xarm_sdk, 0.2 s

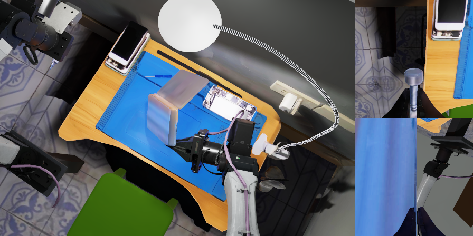R 265 -21 150, -32 93 -18, -86 -37 -35, 2. L 319 338 199, 19 2 -98, 6 -100 0, 6. Camera 226 -69 975, 13 8 -99, 55 -83 0
right.set_servo_cartesian([265.5, -20.8, 149.8, -117.5, 66.6, -6.2])
right.set_gripper_position(17)
left.set_servo_cartesian([319.5, 338.2, 198.6, -179.8, -11.2, 3.6])
left.set_gripper_position(57)

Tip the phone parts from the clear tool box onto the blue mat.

right.set_servo_cartesian([260.1, -23.1, 137.4, -121.7, 70.2, -10.2])
right.set_gripper_position(0)
left.set_servo_cartesian([319.4, 338.1, 198.8, -179.7, -11.3, 3.6])
left.set_gripper_position(0)
